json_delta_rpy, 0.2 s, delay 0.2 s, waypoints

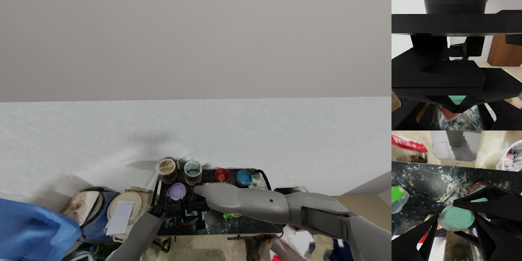R 372 44 128, 0 0 -100, -9 100 0, 71. L 371 51 125, 9 -100 -3, -100 -9 0, 69. Base. Camera 157 59 897, 74 0 -67, 0 -100 0

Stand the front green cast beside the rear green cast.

{"right": {"position": {"x": -2.4, "y": 0.0, "z": 2.0}, "rotation": {"roll": 0.2, "pitch": 0.2, "yaw": -0.7}, "grip": 0.90}, "left": {"position": {"x": 0.0, "y": 1.6, "z": -3.3}, "rotation": {"roll": 0.3, "pitch": -0.1, "yaw": 0.0}, "grip": 0.32}, "base": {"forward": -0.7, "left": -0.4, "turn_left": 0.0}}
